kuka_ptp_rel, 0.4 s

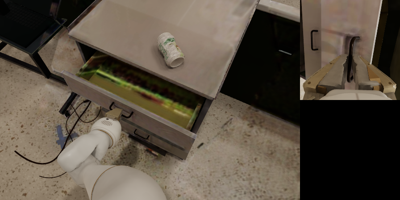R joints 10 16 55 134 -105 61 46, 548 38 618, 88 15 -46, 45 8 89, 3. Camera 279 -222 1330, 45 23 -86, 45 -89 0

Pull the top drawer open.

PTP_REL {A1 -0.83, A2 -1.71, A3 4.52, A4 3.23, A5 2.69, A6 2.07, A7 1.92}
GRIP(0.0)
